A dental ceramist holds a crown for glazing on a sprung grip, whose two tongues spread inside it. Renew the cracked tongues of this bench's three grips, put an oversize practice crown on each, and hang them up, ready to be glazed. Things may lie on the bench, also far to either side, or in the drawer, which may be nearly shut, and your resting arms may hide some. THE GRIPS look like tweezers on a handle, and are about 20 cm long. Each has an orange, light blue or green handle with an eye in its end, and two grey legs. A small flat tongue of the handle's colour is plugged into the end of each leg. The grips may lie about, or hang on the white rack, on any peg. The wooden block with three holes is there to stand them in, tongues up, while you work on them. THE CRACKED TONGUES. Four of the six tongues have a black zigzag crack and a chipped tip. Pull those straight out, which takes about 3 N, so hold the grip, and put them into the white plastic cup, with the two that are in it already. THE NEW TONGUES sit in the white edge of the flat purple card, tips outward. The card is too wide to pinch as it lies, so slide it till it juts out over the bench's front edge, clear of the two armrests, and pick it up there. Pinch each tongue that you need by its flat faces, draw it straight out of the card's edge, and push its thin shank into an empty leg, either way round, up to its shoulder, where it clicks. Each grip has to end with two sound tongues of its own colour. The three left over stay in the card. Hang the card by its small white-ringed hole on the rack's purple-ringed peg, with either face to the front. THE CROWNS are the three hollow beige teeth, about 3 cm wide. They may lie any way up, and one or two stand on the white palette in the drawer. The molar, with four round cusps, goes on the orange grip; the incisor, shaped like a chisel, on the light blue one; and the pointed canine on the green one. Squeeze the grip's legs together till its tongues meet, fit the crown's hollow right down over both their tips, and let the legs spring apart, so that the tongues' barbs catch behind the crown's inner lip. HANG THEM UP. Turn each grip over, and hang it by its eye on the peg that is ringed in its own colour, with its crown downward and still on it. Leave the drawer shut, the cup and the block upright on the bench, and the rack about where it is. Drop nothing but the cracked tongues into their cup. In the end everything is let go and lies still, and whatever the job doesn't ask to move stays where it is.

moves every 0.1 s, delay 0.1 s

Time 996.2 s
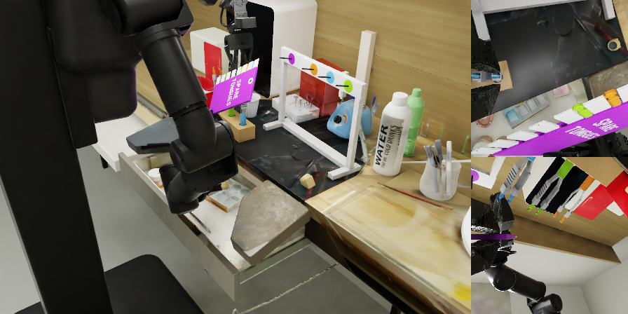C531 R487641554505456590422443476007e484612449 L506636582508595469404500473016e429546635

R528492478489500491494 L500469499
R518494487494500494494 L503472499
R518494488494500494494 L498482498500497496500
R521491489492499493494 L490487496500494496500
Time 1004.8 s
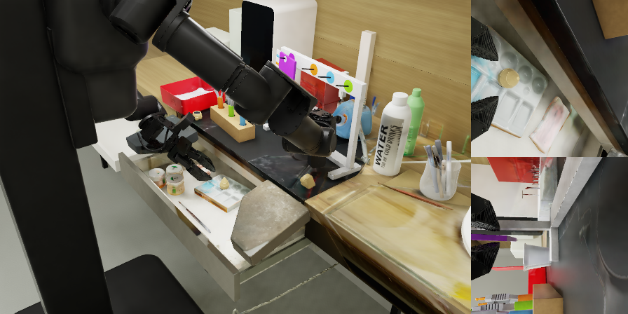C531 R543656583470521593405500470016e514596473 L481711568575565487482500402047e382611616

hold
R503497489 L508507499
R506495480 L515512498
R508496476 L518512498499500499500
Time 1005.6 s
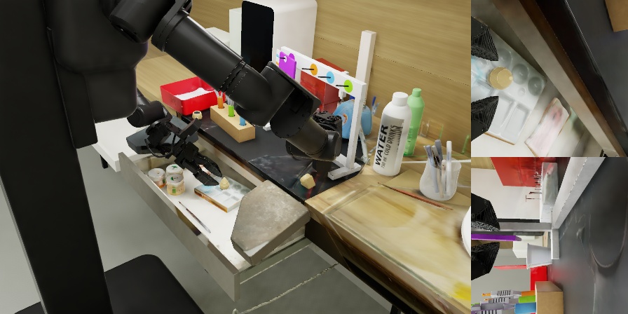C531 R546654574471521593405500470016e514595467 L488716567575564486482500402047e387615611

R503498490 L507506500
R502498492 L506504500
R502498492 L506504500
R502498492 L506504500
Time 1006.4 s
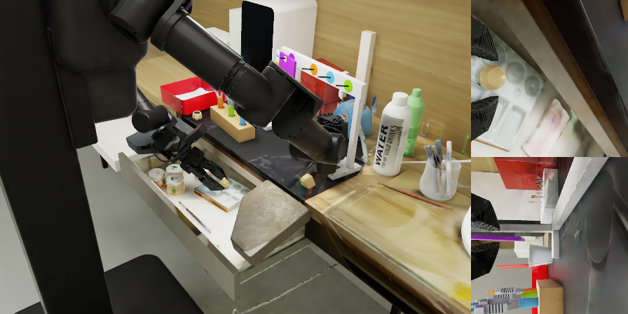C531 R548653569471521593405500470016e515593464 L492719566575564486482499402036e391617608

L500500502500500500462
L500500501500500500469
L500500501500500500468
L500500501500500500468
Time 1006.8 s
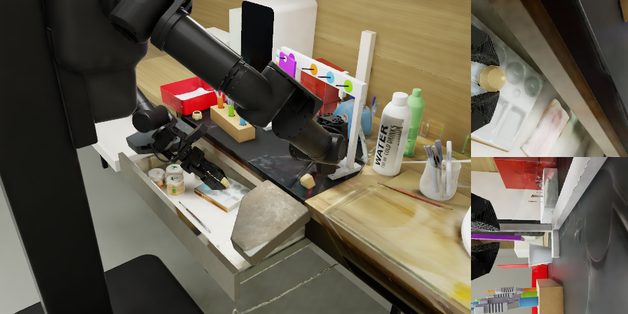C531 R547653569471521593405500470016e515593463 L492719566575564486482499402033e391617608

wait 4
R494486501502499503500
R487472501505497507500
R485465501506496509500
R491478501503498506500
R488479500502499509500
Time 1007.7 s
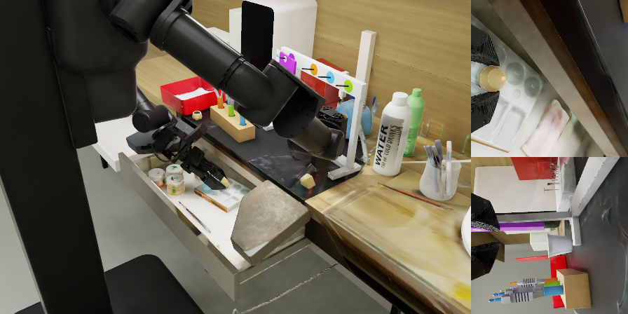C531 R542642569465512593406492466016e515590458 L492719566575564486482499402033e391617608

R483474500503500515500
R486481500502500511500
R486488499501500512500
R484485499500501517500
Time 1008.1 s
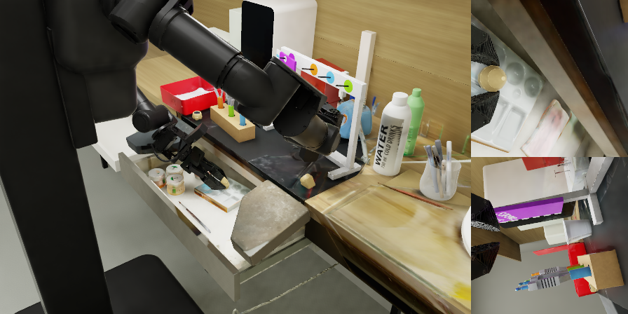C531 R537634569464502593409476466016e515587453 L492719566575564486482499402033e391617608

R479486499500501520500
R481489499500502519500
R481493499499502519506
R482495499498502520506
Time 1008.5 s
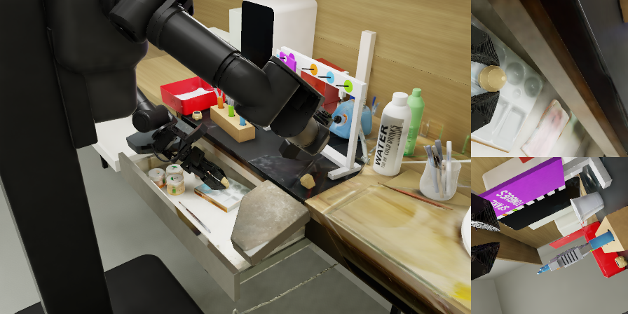C531 R529629569467492594419451468017e514585448 L492719566575564486482499402033e390616609

R483497499498502519506 L493487501
R484498499499501517500 L485474502
R489500499499501512500 L487477500
R488502499499501513500 L485481494500500501490
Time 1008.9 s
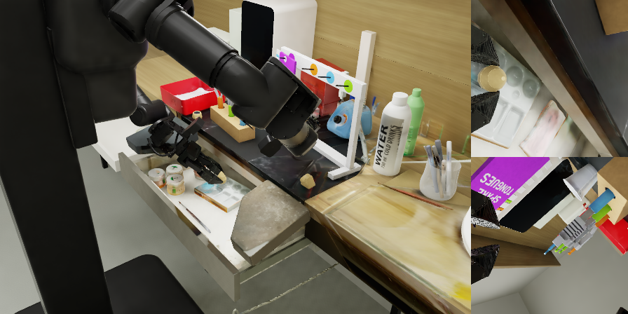C531 R524627569472487595432433471023e512585444 L488712567575564487483500401033e386613613

R486502499499502517500 L481479491501499501490
R483503500499502520500 L478475490500499501490
R483504500499502520500 L478474489499499501490
R483505500499502520505 L479473491500498501490
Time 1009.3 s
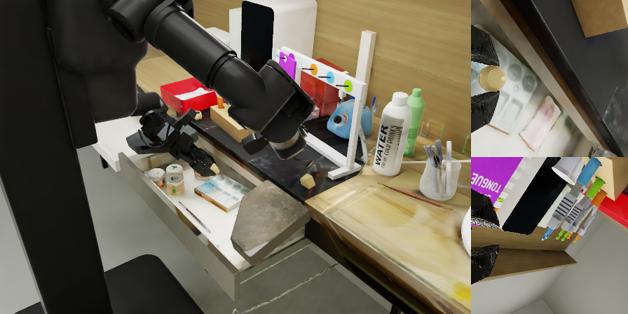C531 R519627569481480596454415473023e510586442 L481701566575565490486501401033e379608619

R483506499499502520505 L480472492e479490507
R483507500500502520506 L482471493499499501490e480489507
R484507500500502520500 L486469498
R483507501501502520500 L489468499500499500490
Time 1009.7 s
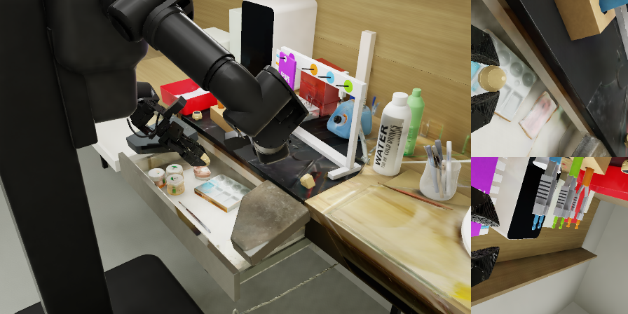C531 R514628569490477597475406475029e508588441 L475691564575566491488501401033e373604622

R483507502501502520500 L490468501500498500490
R482508503502502520500 L493467502
R483507503503502520500 L495466504
R483508503503502520505 L498466506500499499490
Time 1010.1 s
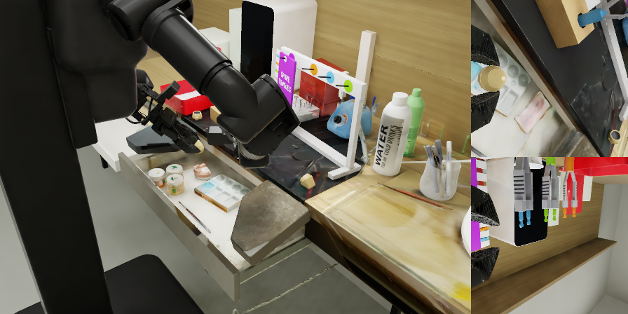C531 R509631570501473596501404473029e505592442 L471679565574567492490500401033e369598626

R484508503503502520505 L499466507e489486507
R484508504504502520505 L500466508e489486507
R484509504505503519500 L500467509500499499490
R485510505505503519500 L502468510
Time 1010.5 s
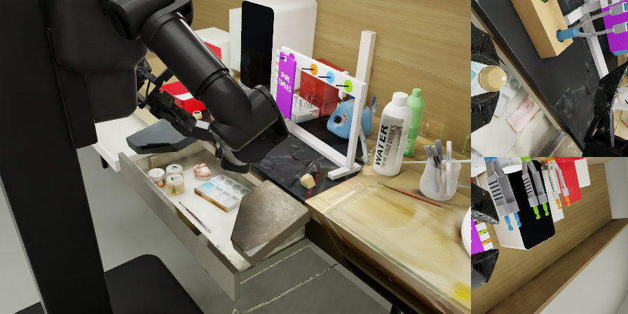C531 R505633571514469594526409467034e501597444 L471665569575566494491501400033e366591630

R485511505505503520500 L503468510
R486510506506503519500 L507467513
R486510507506503519500 L508467514501499498490
R486510508506503519506 L510468516
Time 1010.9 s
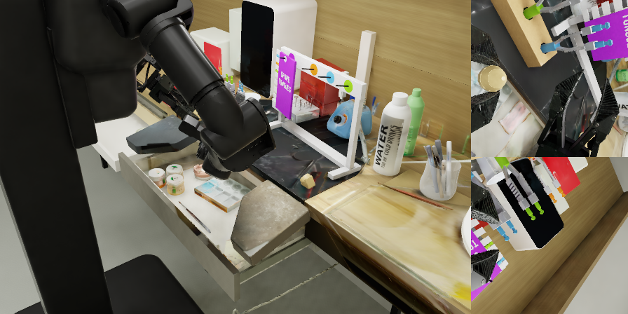C531 R501637572527468591547422458035e496604447 L472653573575565494492501400033e364585633

R486510508507503519506 L509470515
R487510509507504518506e477521514 L512470517
R487510511507504518500e476521515 L513471518500500498490
R488510512508505518500 L516472519
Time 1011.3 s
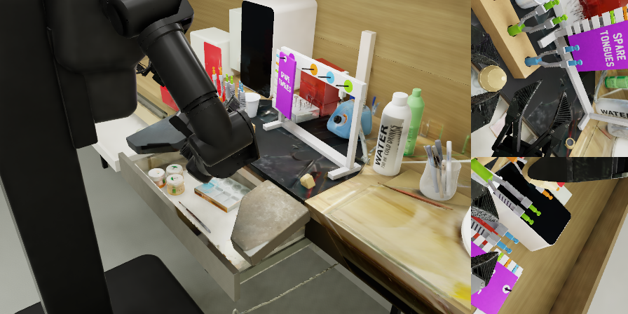C531 R496641576543469585564444447041e487613454 L476641580576565494492500400033e364577637

R488509513508505518500 L516473520501500498490
R488508515508505518500 L518474521501500497490
R489508516508506518500 L518476522
R489507519507507518500 L519480523
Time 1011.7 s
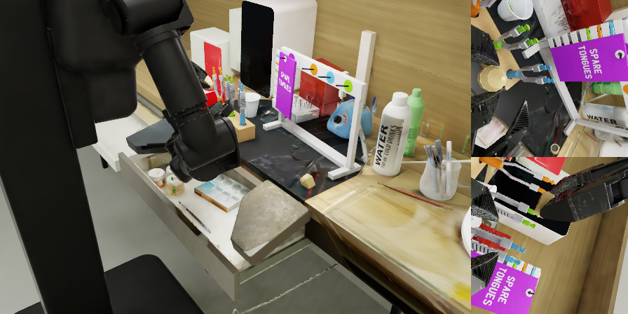C531 R493645580556472578570465438042e479618460 L482633587577564494492499400033e365572639

R488506521506507518500 L521480524502500498490
R489503522505506517500 L521484522501500497490
R490501520504506514500 L519488518e505503501
R492500517503505511500 L514492514e505505500
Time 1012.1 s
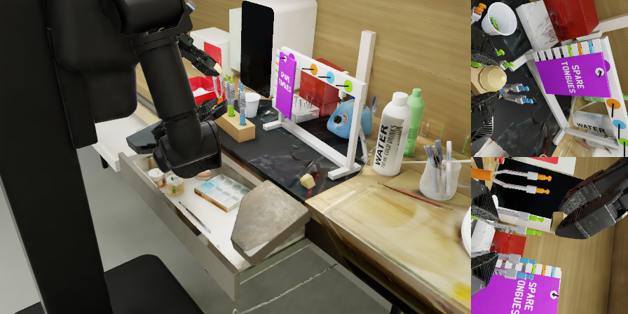C531 R489647589569483570569487429042e470623469 L490626596578562494492501400033e367570640

R495500510501502506500 L508495507
R497500509500502505500 L506498506
R497500510500503506500 L507499506
R494497511501502506500 L508498507501500499490
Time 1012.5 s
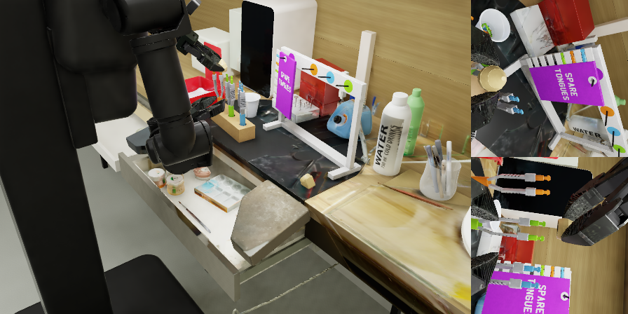C531 R488647592573489567567492426042e466624473 L493625599578562494492501400033e368571640

R496498509500502505500 L507498505
R497499507500502504500 L506498505
R497498508501501504500 L506498505
R497499508500501504500 L506498505
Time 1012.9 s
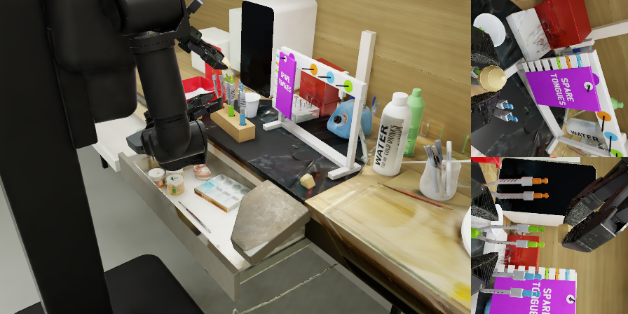C531 R487647595575494565565496424042e463624475 L495625601579561495492501400033e369572640

R497499507500501504500 L505499503
R497498505 L503499502
R498498502
hold
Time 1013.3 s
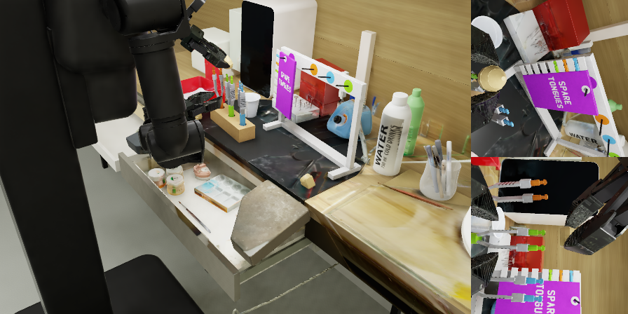C531 R487647596576496565565498424042e462625476 L496624602579561495492501400033e370572641

hold
hold
hold
R509499505500500502500
R516499509499500503500
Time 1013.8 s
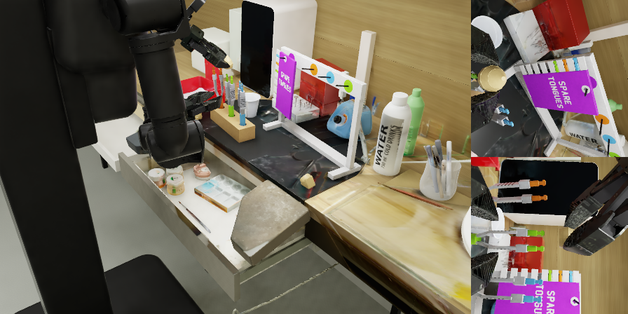C531 R487648597576497565565499424042e463625476 L496624602579561495492501400033e370572641

R519496510500500503500
R511496505
R508497505 L500502499
R508499506e510499507 L500504498
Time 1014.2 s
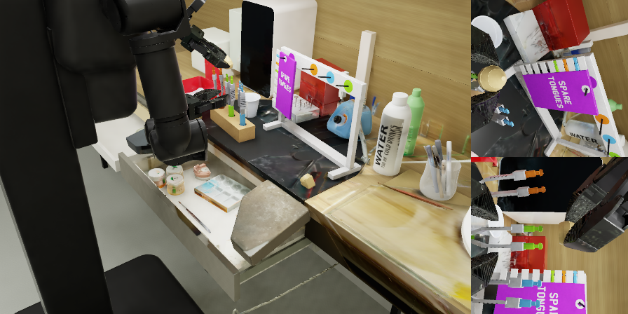C531 R492647599576500565565500424042e465624478 L496624602579561495492501400033e370572641

R509498507e512498509 L501505498
R508496507 L500506497501500501490
R507498505 L500506498
R506499505 L500505497
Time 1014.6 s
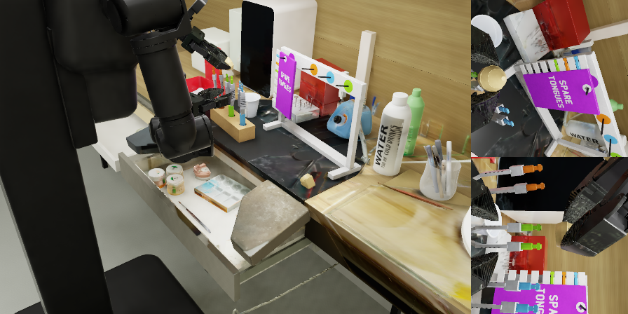C531 R495647602576500565565500424042e468624480 L497626601579561495492502400033e372574640

R506498506 L500505498501499501490
R505498505 L499505498
R503498503500500500460e507498505 L499503498
R501498502500500500460e507499504 L499502500
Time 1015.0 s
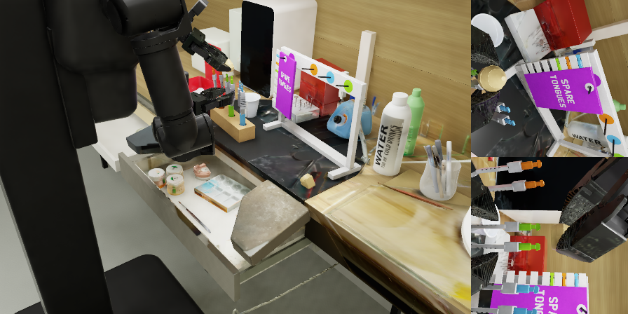C531 R497647603576500565565500424028e469624481 L497626601578562496493503400033e372574640

R500497501500500499468 L499502500
R501499500500500499478 L499502500
R501499500500500500478 L499502500
R501499500500500500478
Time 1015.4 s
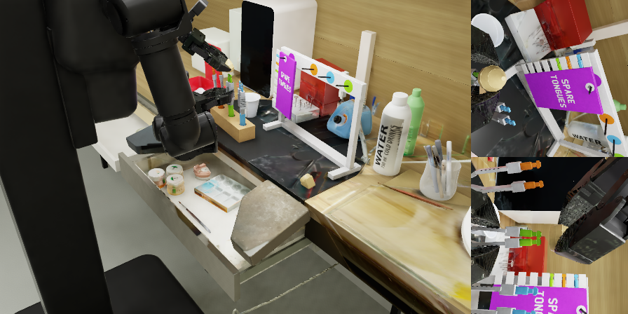C531 R497647603576500565565500424023e470624482 L497627601578562496493503400033e373575640

hold
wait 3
L501504500501500502490
L502507501501500503490
L503506499
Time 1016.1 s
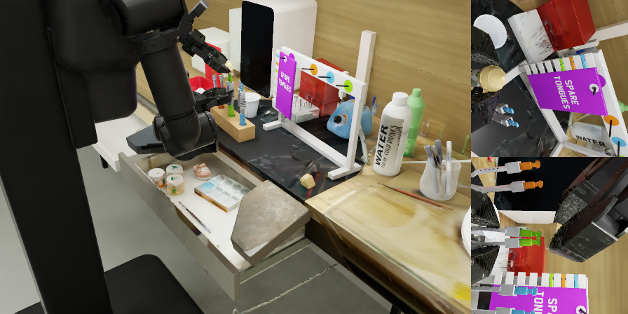C531 R497647603576500565565500424023e470623482 L497629601577564497493504400033e373575640

L501506500
L500506500
L500507499
L500507500
